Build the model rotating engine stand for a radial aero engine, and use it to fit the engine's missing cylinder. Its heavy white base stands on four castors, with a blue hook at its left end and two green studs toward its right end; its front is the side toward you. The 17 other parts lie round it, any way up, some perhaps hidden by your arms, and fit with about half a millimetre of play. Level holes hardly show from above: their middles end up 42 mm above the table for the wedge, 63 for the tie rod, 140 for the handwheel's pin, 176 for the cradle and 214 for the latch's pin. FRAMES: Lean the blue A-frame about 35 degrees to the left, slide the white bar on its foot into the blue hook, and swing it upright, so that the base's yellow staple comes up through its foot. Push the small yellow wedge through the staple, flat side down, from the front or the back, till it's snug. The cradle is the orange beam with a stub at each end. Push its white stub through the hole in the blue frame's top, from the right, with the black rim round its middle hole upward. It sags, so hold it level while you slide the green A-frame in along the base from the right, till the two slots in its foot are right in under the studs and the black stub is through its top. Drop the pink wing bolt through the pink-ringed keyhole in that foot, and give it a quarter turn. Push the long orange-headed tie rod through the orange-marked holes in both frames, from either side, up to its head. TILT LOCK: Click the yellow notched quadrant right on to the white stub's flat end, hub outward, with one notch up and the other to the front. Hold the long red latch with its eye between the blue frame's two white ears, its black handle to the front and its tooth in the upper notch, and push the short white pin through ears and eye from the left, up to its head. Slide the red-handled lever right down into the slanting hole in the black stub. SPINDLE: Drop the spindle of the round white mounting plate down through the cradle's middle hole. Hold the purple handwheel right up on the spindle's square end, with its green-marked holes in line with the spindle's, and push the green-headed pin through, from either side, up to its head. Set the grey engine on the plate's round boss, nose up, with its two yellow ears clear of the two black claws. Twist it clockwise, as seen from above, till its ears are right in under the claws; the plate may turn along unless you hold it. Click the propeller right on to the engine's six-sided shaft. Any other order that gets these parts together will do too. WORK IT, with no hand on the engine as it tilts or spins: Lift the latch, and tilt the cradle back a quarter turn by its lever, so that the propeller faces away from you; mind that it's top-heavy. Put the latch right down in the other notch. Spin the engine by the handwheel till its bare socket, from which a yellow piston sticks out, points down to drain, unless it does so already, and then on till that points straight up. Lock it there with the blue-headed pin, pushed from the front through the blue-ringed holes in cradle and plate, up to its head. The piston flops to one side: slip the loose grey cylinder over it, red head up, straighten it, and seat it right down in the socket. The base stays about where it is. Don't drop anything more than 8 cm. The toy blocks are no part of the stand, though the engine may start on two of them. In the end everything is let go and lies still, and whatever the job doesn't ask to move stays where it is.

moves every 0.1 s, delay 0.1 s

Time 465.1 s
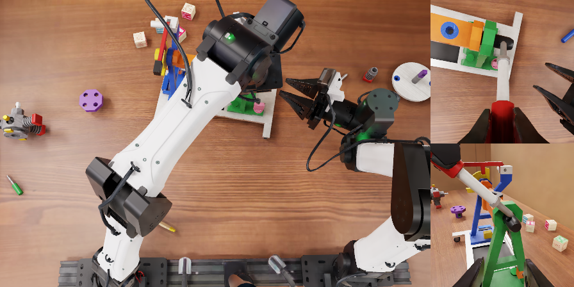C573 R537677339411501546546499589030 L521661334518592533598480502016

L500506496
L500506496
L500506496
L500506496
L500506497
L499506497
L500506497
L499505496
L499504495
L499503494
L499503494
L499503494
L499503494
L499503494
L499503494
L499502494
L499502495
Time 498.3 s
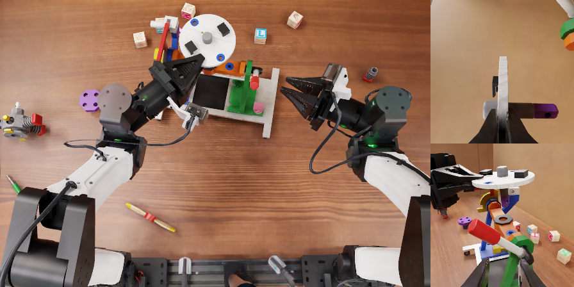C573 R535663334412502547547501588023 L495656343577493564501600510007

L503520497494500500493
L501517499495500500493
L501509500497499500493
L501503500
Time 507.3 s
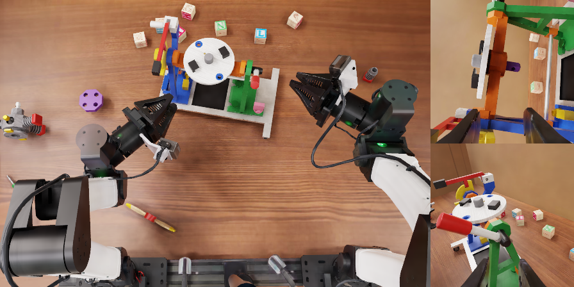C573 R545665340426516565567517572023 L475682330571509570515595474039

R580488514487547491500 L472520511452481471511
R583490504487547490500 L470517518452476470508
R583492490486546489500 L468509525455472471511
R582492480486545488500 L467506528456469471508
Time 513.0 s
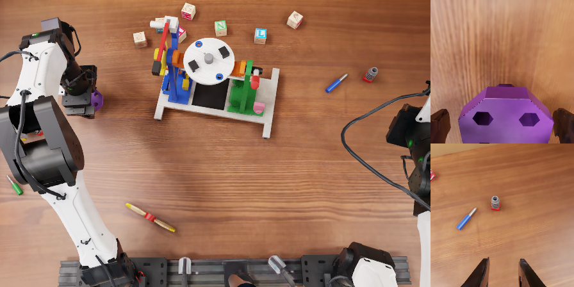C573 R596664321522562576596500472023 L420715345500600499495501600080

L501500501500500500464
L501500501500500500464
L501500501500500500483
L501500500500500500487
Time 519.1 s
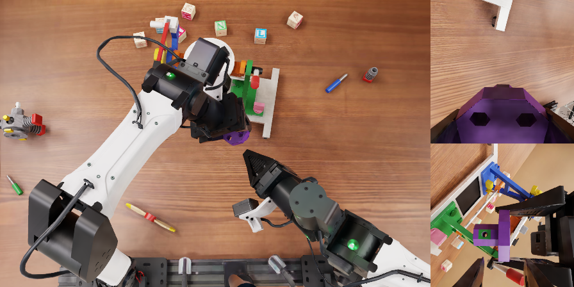C573 R517673300444537574446416502031 L513679313554584499584447510058

hold
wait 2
R507499506496504504500 L491495507505500504490
R513498513492509508500 L483491513510500508490
R525496523486518516500 L462482512513497514490
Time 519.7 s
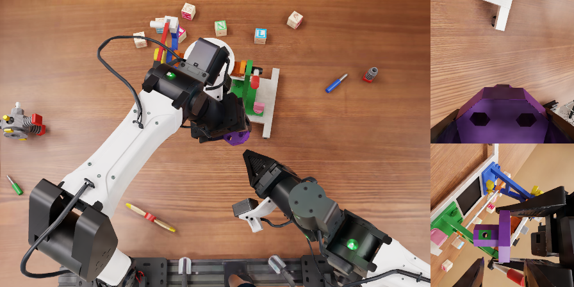C573 R519673301446538575447415505031 L512680313552586499585449508058

R532492530481525524500 L443471511517494518490
R537485533479531531500 L427465506518491520490
R539479533480533536500 L418463501519490522490
R542478530482535539500 L417475493514490523490
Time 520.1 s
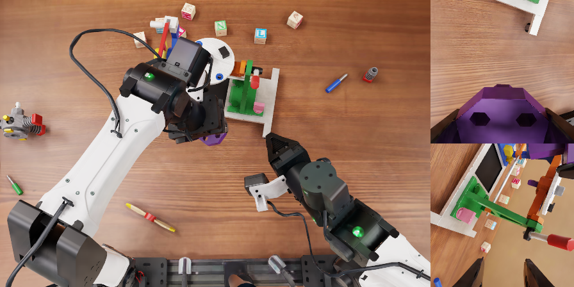C573 R533675311464546582471412537031 L494673312535593510593464509058

R543480527483536541500 L417489487510491525490
R544480523485536542500 L423505487504493524490
R546480522487537543500 L429513488501495523490
R547480518490538543500 L442526496499498520490
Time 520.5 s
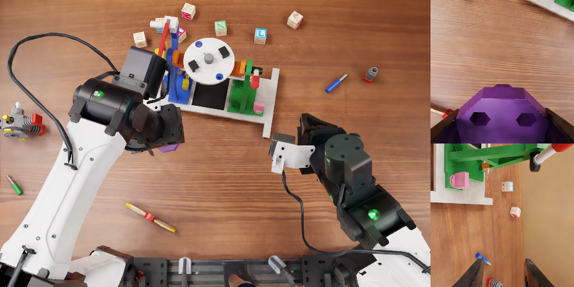C573 R550673320483551584520418554031 L473673307515598515597482515058

R548480515492538543500 L452534502497501518490
R549480511495538543500 L466541509496503513490
R549479509497539543500 L475546513494505509490
R549479505499539543500 L483551513493506506490
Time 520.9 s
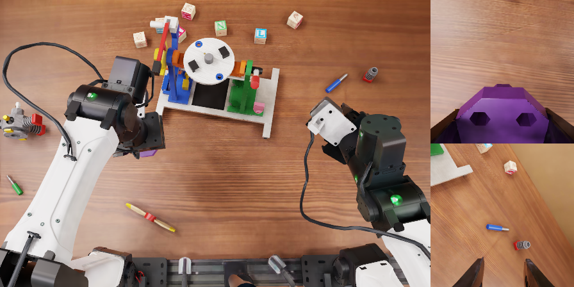C573 R568671323500556583568440541031 L463687309505599510599494513058

R549479503501540542500 L487551512493506505490
R547479499504539541500 L490546509493506504490
R545480497506539539500 L491542506493505503490
R538481495506534535500 L490531503496503503490
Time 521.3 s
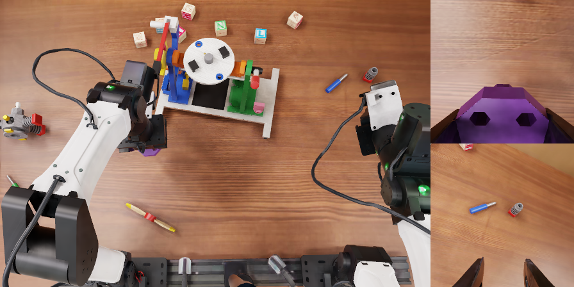C573 R586669322515561578595470504031 L462704313503600502600497506058

R532482495507529530500 L488523500497501504490
R522483497507522523500 L489517498499500504490
R515484499507516518500 L489516499500499503490
R508485501505509512500 L490515498499498503490
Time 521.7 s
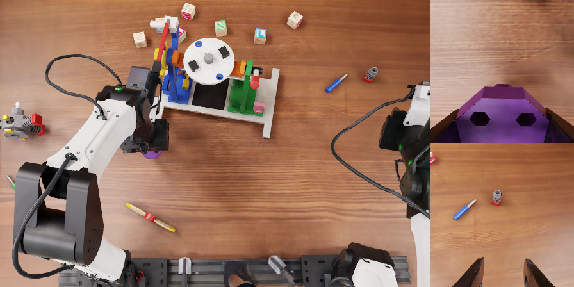C573 R595667320522563575597492478031 L462711313503600501600497503058

R504486501505505508500 L490514499499498503490
R501486502504503505500 L490509499499498503490
R501487502504502504500 L490504499499498503490
R501486502504502504500 L490501500500498503490
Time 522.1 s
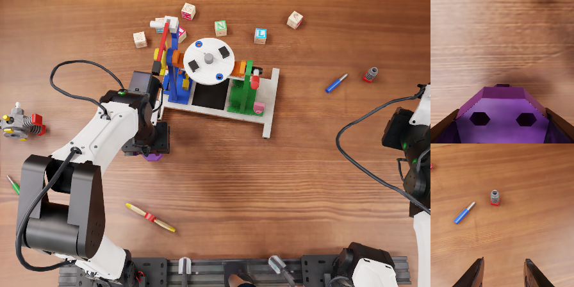C573 R596667320522563574597497474031 L462715313503600499600497503058

R501486502504501503500 L491500500500498503490
R501489501503501502500 L491500500500498503490
R501494500 L491500500500498503490
R500497500 L492500500500498503490
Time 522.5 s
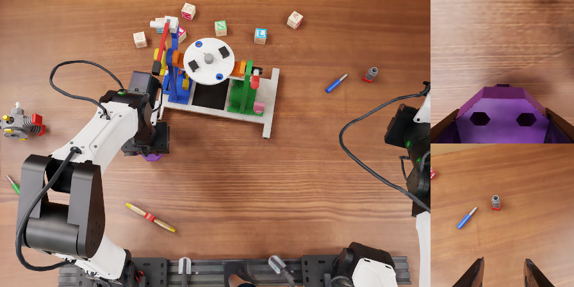C573 R596664321521562576596500473031 L461715313503600500600497504058

R500497500 L493500500
L496500499
L498500499
hold
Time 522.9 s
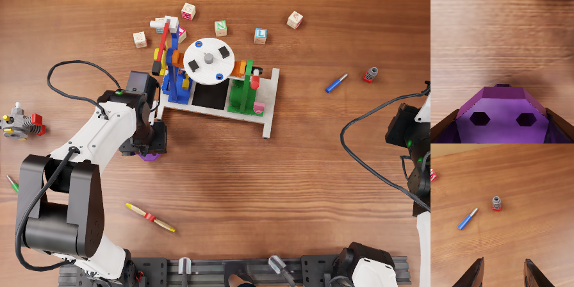C573 R596664321521562576596500473031 L460715313500600500600500505058

hold
hold
L500500500500500499514
L500500500500500499514
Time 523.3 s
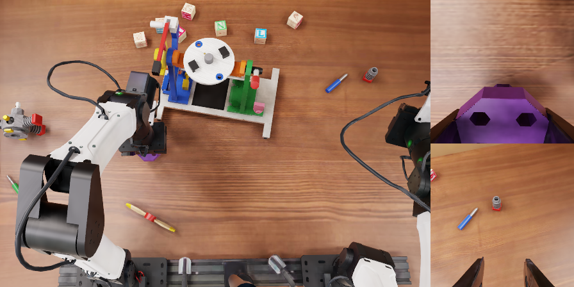C573 R596664321521562576596500473031 L460715313500600500600500505060

L500500500500500500510
hold
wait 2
L501492499
L501483498
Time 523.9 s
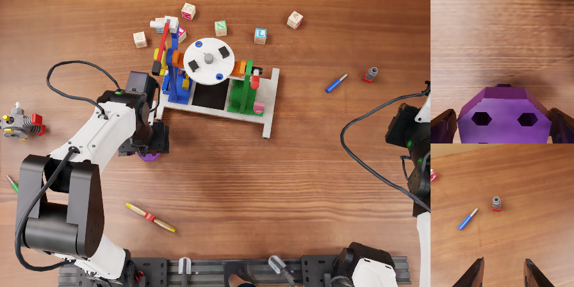C573 R596664321521561576596500473031 L459715313500600499600500505070

L501473501
L503463509504500499500
L504463515507500499500
L504469515507500498500
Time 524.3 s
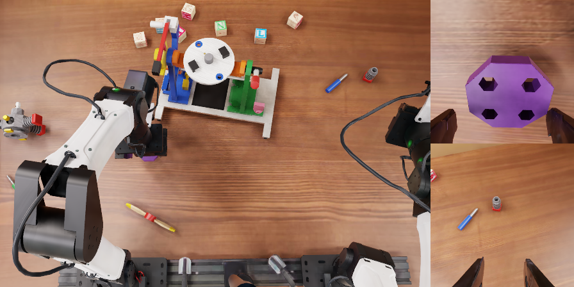C573 R596664321521561576596500473031 L459708310499600495600501505070

L503479511506500499500
L503485510505500499500
L503487510505500499500
L503487510505500499500
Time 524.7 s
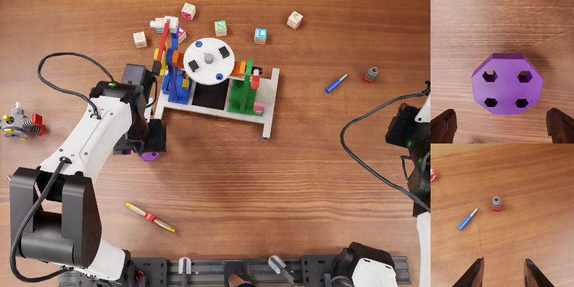C573 R596664321521561576596500473031 L459706311500600495600501505070

L503488510505500499500
L503488509505500499500
L503490507504500499500
L502493504
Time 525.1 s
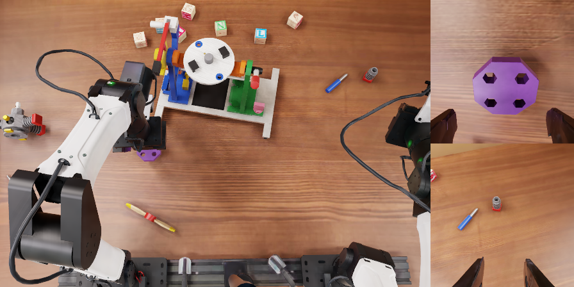C573 R596664321521561576596500473031 L459704313500600499600500505070

L501497502
hold
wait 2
L500500500500490498500
L500500500499480496500
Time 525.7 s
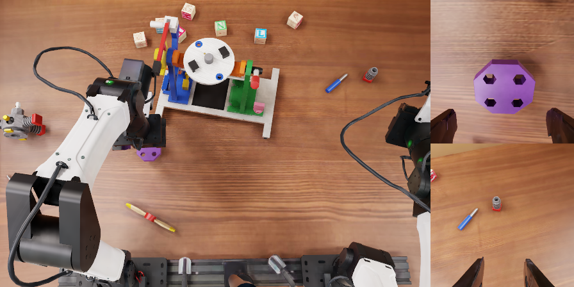C573 R596664321521561576596500473031 L459703313500600499600500507070

L499500499498462493506
L498501499497447490506
L498501499495436488506
L499502497492430486500
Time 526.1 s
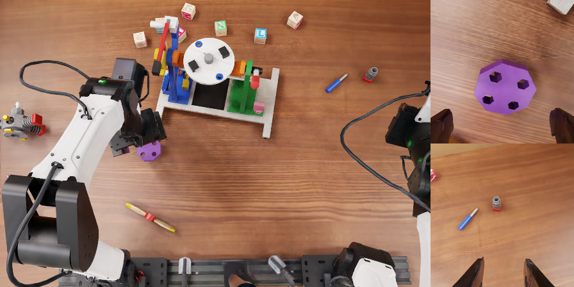C573 R596664321521561576596500473031 L458702314507600500587494548077

L500504495490429486500
L500505494488429486500
L501506493487437487500
L501506493488445488500
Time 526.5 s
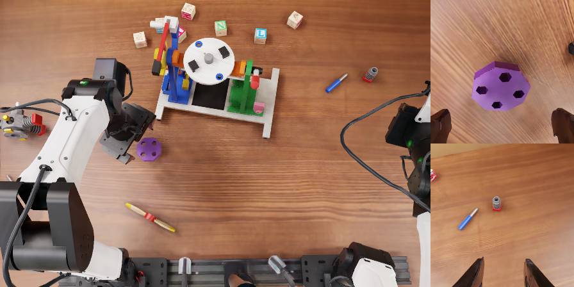C573 R596664321521561576596500473031 L457702314518598501535492593078

L502506493490459491500
L502506493491469493500
L502507494494481495500
L502507494495489496500
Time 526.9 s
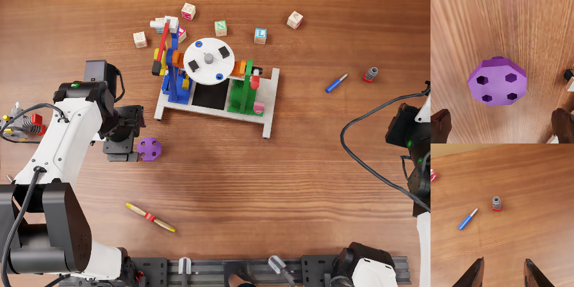C573 R596664321521561576596500473031 L457702314524597502501497600078

L501507493496494497500
L501507493497496498500
L500507493497498498500
L500507493497498498500
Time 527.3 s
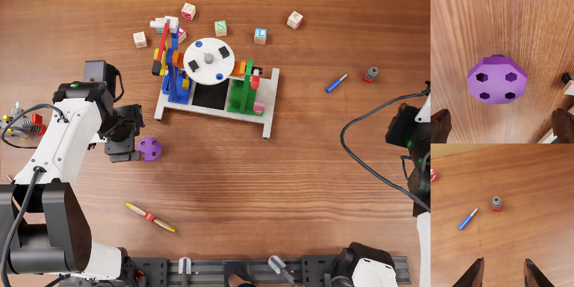C573 R596664321521561576596500473031 L457702314525597502496499600078

L500505495
L501504497
L501503498
L500502499
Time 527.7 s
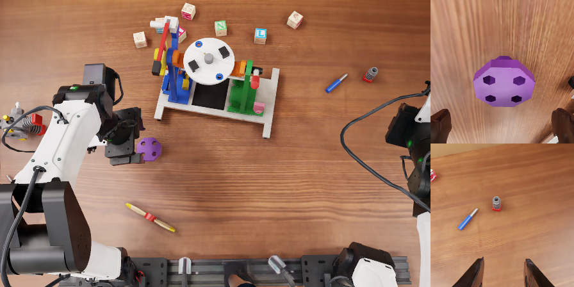C573 R596664321521561576596500473031 L457703312526597501495500600078

hold
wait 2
L503510501
L505517502500501501500
L506520499
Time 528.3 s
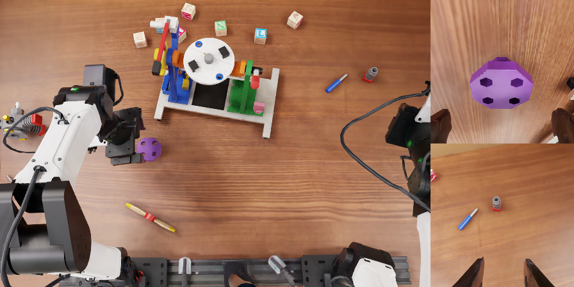C573 R596664321521561576596500473031 L457705314526597504494498600078

L506520497
L507518497
L508516497
L507514497
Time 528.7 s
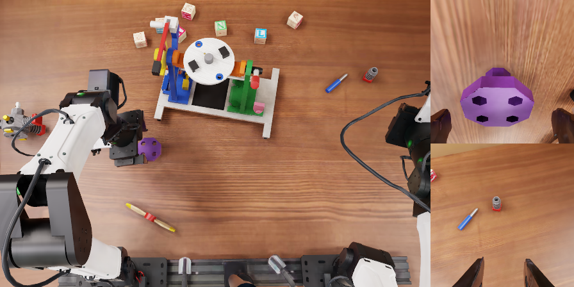C573 R596664321521561576596500473031 L458710314526597503494498600078

L506510497
L506510497
L506511498
L507513497498502501500
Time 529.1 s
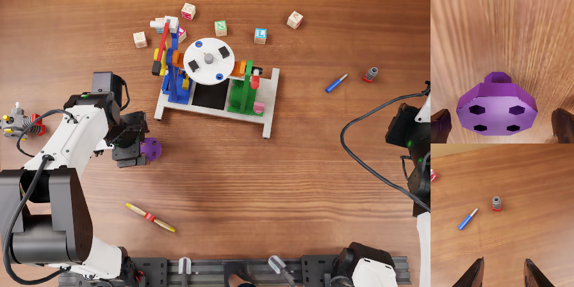C573 R596664321521561576596500473031 L459712314526597503494498600078

L506512497498502501500
L505509496498502501500
L504506496498502501500
L504505497498502501500
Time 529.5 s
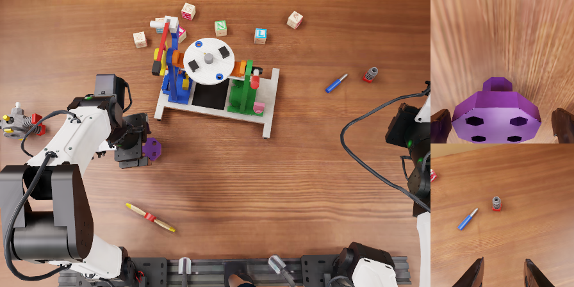C573 R596664321521561576596500473031 L459714314526597503494498600078

L504505497
L504505498
L503504498
L501502499
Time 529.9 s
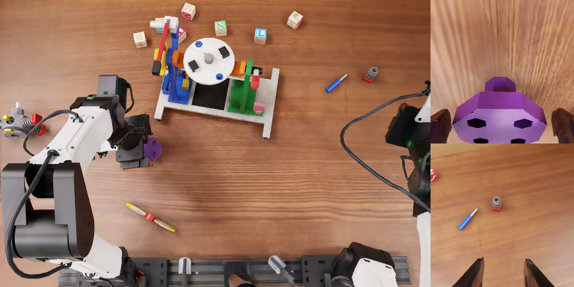C573 R596664321521561576596500473031 L460715313526597502495500600078

hold
hold
hold
L500500500500500500466
L500500500500500500466
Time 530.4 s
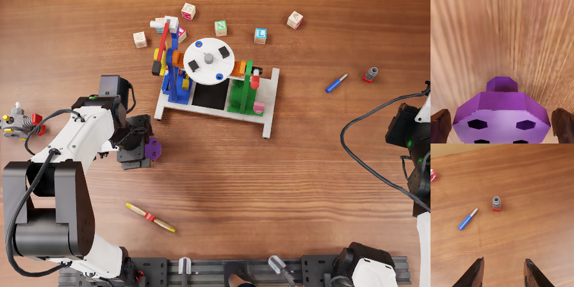C573 R596664321521561576596500473031 L460715313526597501495500600061

L500500500500500500484
L500500500500500500487
L500500500500500500487
L500500500500500500487
L500489500
L500478499
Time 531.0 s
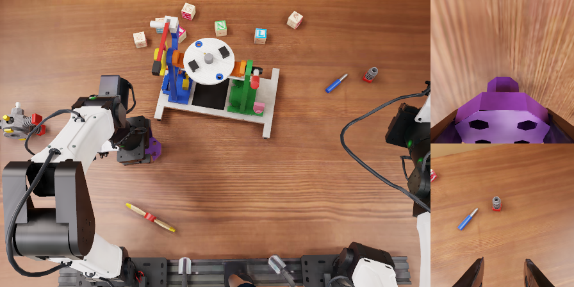C573 R596664321521561576596500473031 L460715313526597501495500600058

L500472502
L500468510505500500490
L500473512507500500490
L500480511506500500490
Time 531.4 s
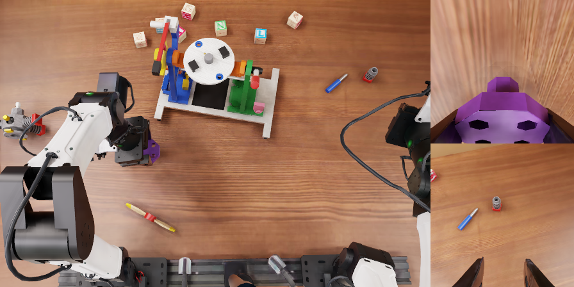C573 R596664321521561576596500473031 L460710311526596497495504600058

L500486509505500500490
L500487509505500500490
L500487509505500500490
L500487508505500500490
